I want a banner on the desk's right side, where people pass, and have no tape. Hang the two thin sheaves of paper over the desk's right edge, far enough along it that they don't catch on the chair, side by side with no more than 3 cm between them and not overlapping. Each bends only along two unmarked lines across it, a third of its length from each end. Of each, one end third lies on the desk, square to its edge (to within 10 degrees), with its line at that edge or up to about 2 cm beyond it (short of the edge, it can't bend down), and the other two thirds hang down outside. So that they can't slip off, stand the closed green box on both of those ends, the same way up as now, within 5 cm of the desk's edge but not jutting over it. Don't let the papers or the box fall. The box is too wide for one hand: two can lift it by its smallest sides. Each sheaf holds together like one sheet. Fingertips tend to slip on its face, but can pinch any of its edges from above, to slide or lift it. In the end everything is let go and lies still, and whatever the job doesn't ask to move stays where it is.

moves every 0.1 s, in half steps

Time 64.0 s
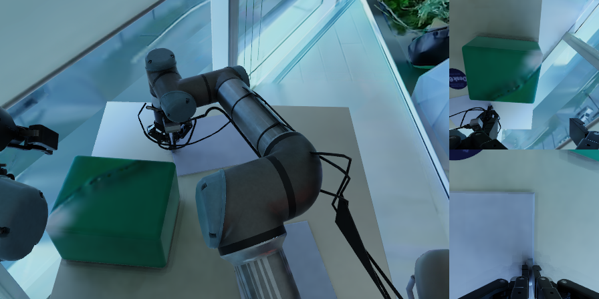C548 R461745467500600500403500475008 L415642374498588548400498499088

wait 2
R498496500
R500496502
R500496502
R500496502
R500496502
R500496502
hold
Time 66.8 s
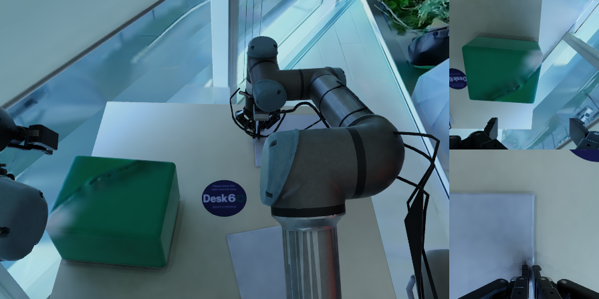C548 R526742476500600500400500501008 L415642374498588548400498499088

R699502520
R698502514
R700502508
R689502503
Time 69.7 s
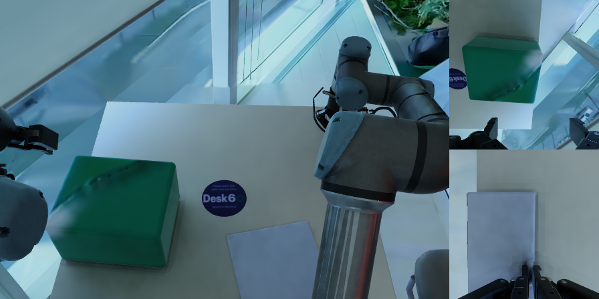C548 R582744478500600500400500501013 L415642374498588548400498499088

R500496500500500500532
R498468498500500500521
R496442496500500500507
R472420462500522500500
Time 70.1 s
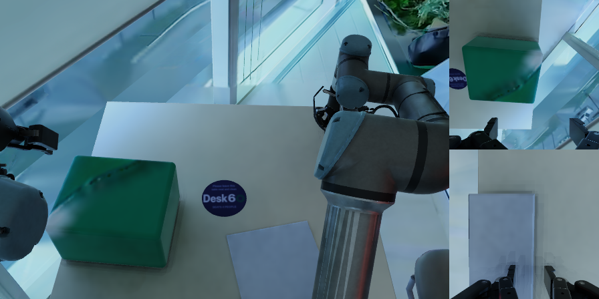C548 R582741478500600499400500502039 L415642374498588548400498499088

R449404426500542500500
R419424381500566500500
R395446345500582500500
R381468322500594500500
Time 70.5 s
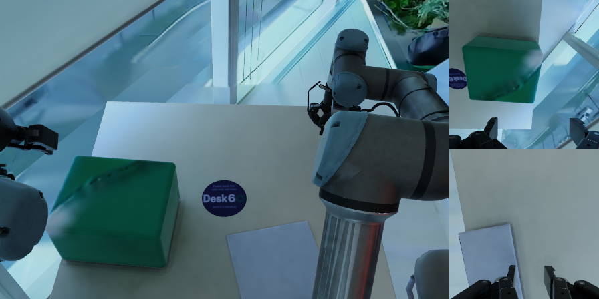C548 R573732466500600499403500525039 L415642374498588548400498499088

R372482309500600500500
R367490303500604500500
R365492300500606500500
R365494298500606500500
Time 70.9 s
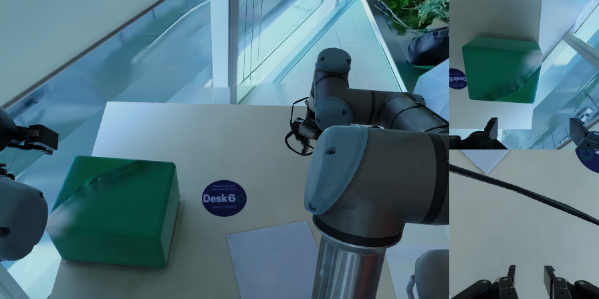C548 R558730443500600499422500563039 L415642374498588548400498499088

R365494298500606500500
R367500297500606500500
R367504297500608500500
R378522312502588500500
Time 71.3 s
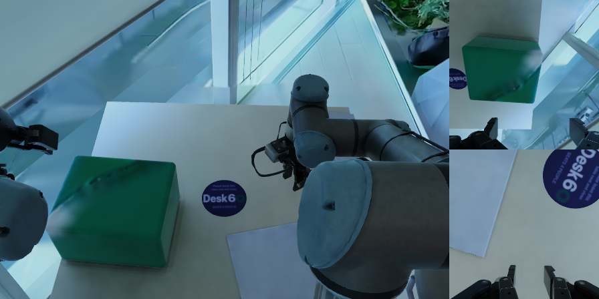C548 R541729419500600499457500590039 L415642374498588548400498499088

R388536328502566500500
R411544364500542500500
R432546394500524500500
R455534430500512500500
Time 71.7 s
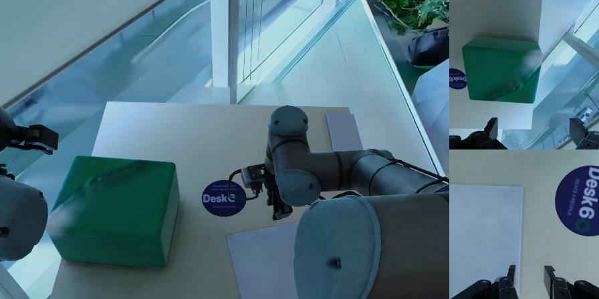C548 R530734402500600500478500597039 L415642374498588548400498499088

R474524458
R486512477
R493506489
R495502494
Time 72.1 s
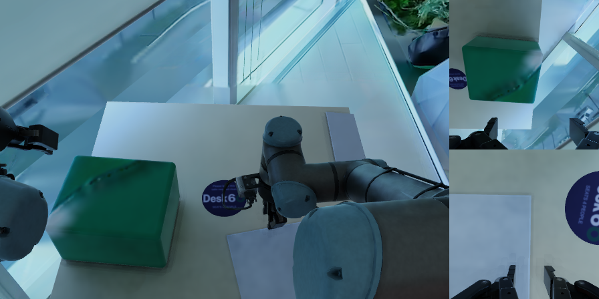C548 R528736398500600500479500598039 L415642374498588548400498499088

R498502496
hold
hold
hold
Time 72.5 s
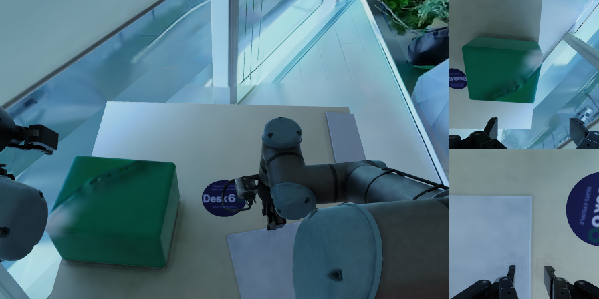C548 R527736397500600500479500598039 L415642374498588548400498499088

hold
R498516500
R496534500
R496546500
R496554500
R498544500500500498460
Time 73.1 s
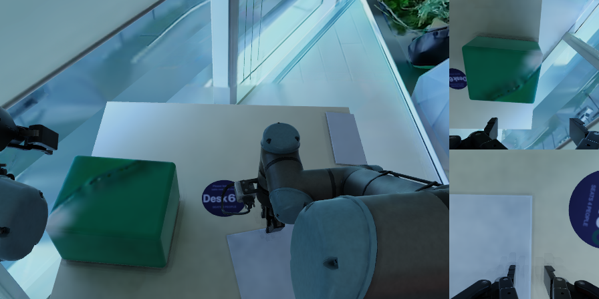C548 R527741398500600500479500598039 L415642374498588548400498499088

R500530500500500498460
R500520498500500500460
R502512498
R502508498498500500474
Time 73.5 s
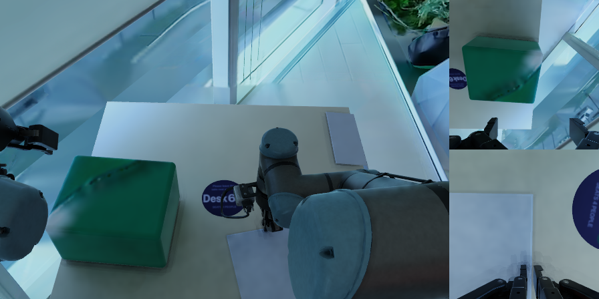C548 R527743397500600500479500598006 L415642374498588548400498499088

R500506500498500500488
R500504500
hold
hold
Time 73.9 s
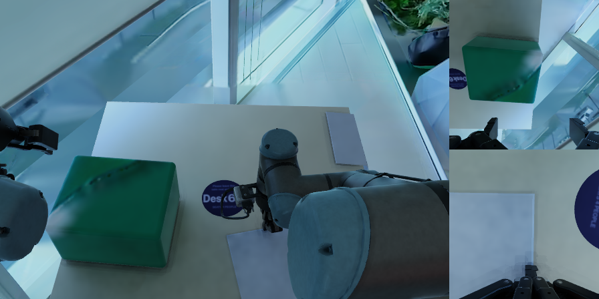C548 R527744397500600500479500598000 L415642374498588548400498499088

hold
R500482502500500500539
R500466502500500500539
R500468500500500500539
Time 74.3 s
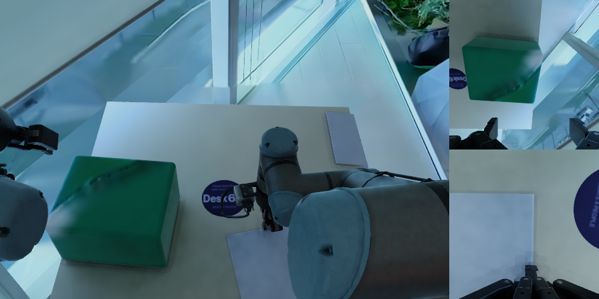C548 R527743397500600499479501598006 L415642374498588548400498499088

R500472502502500500539
R500482500502500500526
R500490500502500500512
R500494500
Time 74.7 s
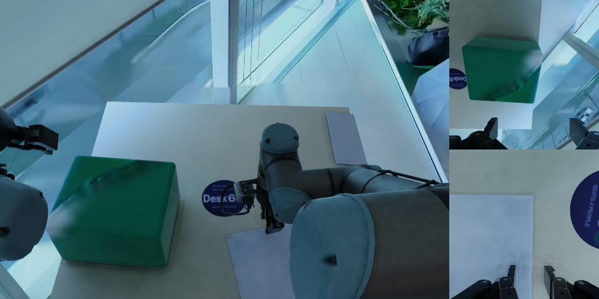C548 R527741397500600499479501598039 L415642374498588548400498499088

R500496500
hold
hold
hold
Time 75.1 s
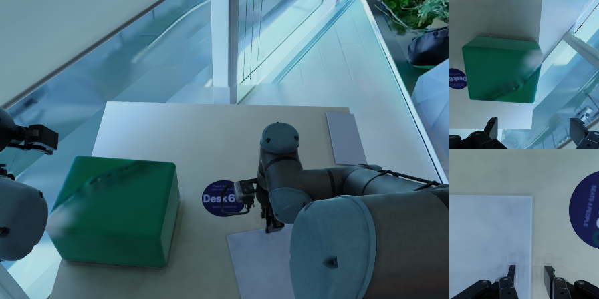C548 R527740397500600500479500598039 L415642374498588548400498499088

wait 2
R500510500
R500518500
R500526500
R500532500
R500526500498500500460
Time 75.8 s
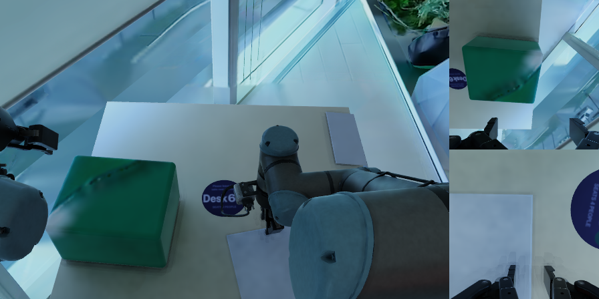C548 R527742398500600500479500598039 L415642374498588548400498499088

R500520500498500500460
R500514500498500500460
R500510500
R500506500500500500474
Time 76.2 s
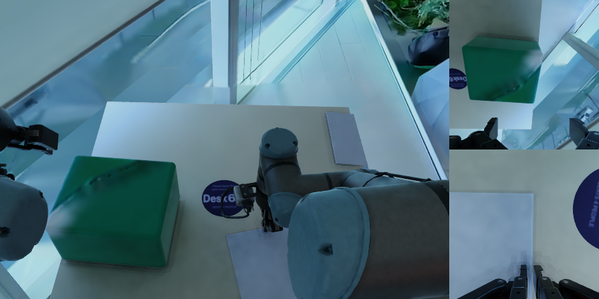C548 R527744398500600500479500598009 L415642374498588548400498499088

R500506500500500500488
R500504500500500500492
R500502500500500500492
R500502500500500500492
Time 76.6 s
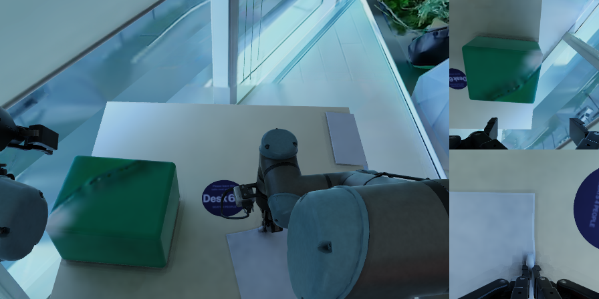C548 R527745398500600500479500598007 L415642374498588548400498499088

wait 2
R489492513500486500492
R476486526500474500492
R458486542500450500492
R445488553500430500492
R437492558500414500492
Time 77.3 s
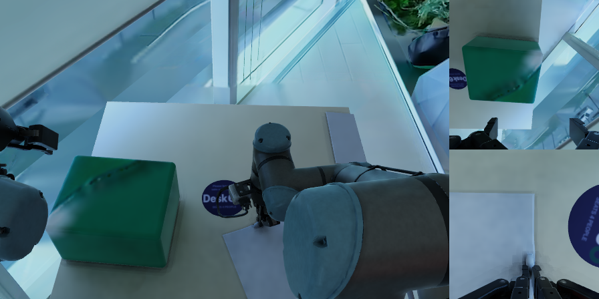C548 R523743402500600500462500593007 L415642374498588548400498499088

R433494558500402500492
R433496558500396500492
R433498556500394500492
R431498557500392500492
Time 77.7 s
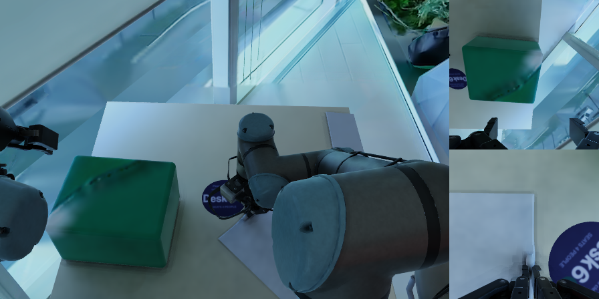C548 R515743409500600500428500569007 L415642374498588548400498499088

R431498557500390500492
R425498559500390500492
R421498561500390500492
R453498557500406500492
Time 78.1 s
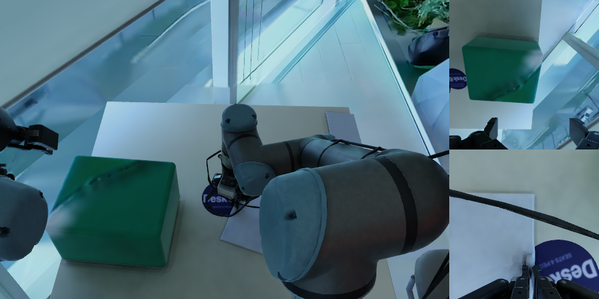C548 R507743415500600499406500535007 L415642374498588548400498499088

R485498552500422500492
R552498537500446500492
R606498522500466500492
R650498512500482500493
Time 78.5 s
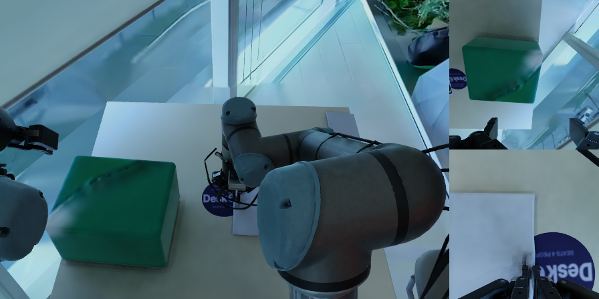C548 R510743420500600499400500504007 L415642374498588548400498499088

R677498504502492500493
R689496501
R695496498
R698496496
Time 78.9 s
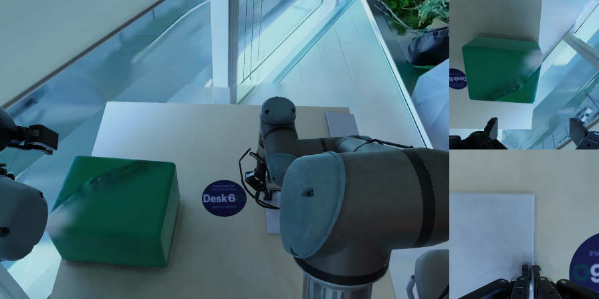C548 R531744421500600500400500502007 L415642374498588548400498499088

R698496496
R690496497
R680496495
R656496496
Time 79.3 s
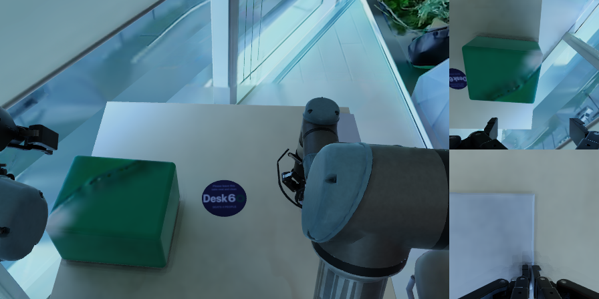C548 R554744420500600500400500502007 L415642374498588548400498499088

R636496497
R614498498
R596498499
R576498499
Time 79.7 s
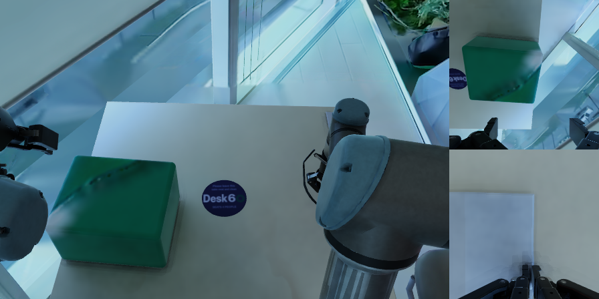C548 R568744420500600500400500502007 L415642374498588548400498499088

R562498498
R550500499
R544500500
R540500500
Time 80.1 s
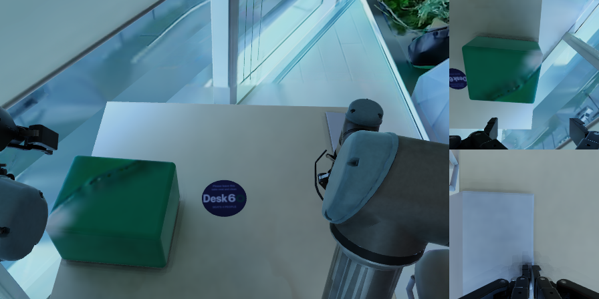C548 R575744420500600500400500502007 L415642374498588548400498499088

R538500501
R528500499
R518500500
R510500499
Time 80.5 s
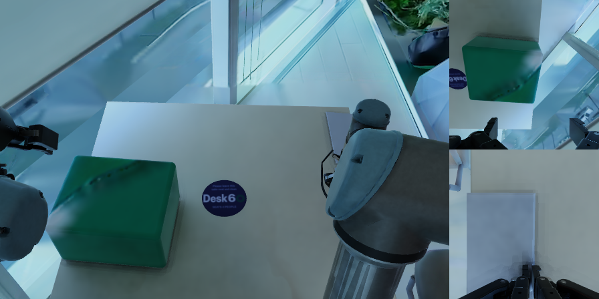C548 R579744420500600500400500502007 L415642374498588548400498499088

R506500499
hold
hold
R504500500
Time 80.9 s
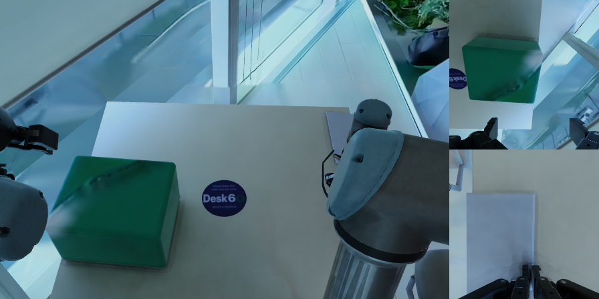C548 R579744420500600500400500502007 L415642374498588548400498499088

R506500501
R506500501
R504500502
hold
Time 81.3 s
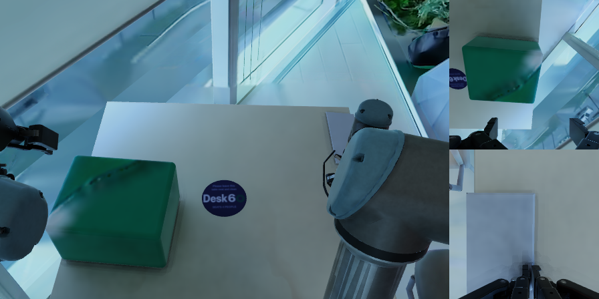C548 R580744420500600500400500502007 L415642374498588548400498499088

hold
hold
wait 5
R500500498498502500533 L493520509498516500500
R500500498498502500533 L486538517498530502500
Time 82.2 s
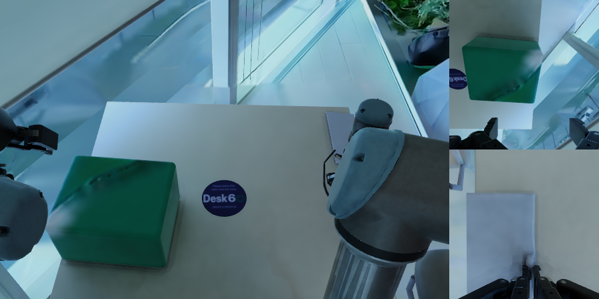C548 R580744420500600500400500502007 L415642374498588548400498500088

R500498498500502500533 L473574535496558502500
R500498500500500500533 L462602548494580505500
R498472500500500500522 L453624559494598505500
R498446500500500500507 L446638565494608505500
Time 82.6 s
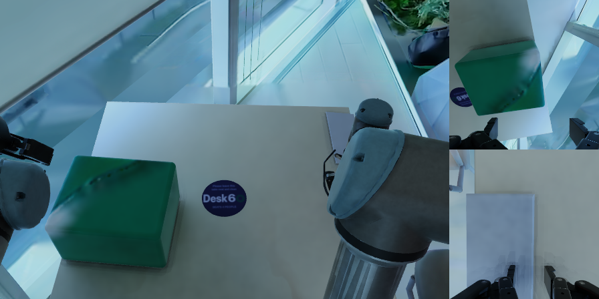C548 R580744420500600500400500503040 L412652379508589545403496525088

R461412492504484504540 L442646568494614505500
R426386485507468505540 L440650568494616505500
R377390471513446509540 L438650568494618503500
R338402463515430513540 L438648570494618503500
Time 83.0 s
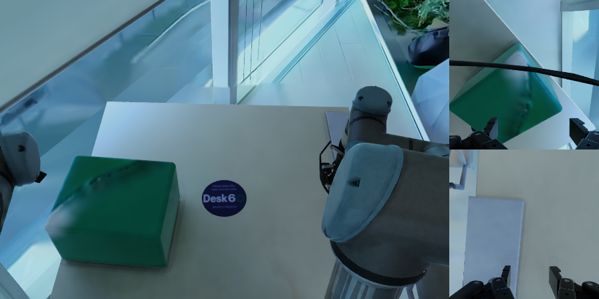C548 R573732418498600502400498492059 L404671388527591532430496571088

R309418453518420516535 L438648568494618503500
R294428449518414516520 L438650568494618503500
R286434445520410518507 L442644564494612503500
R282436444520408518507 L443636561494606503500
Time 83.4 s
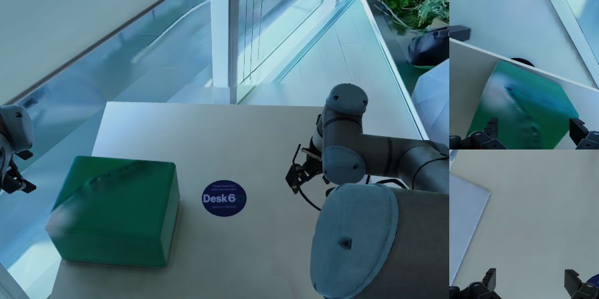C548 R549723413490599507410494458086 L397689396537592513472498596088

R280438444520408518500 L454614550494588503500
R280438444520406518500 L461592540494572503500
R280438442520406518500 L474562526496548502500
R280438442520406518500 L483538516498530500500
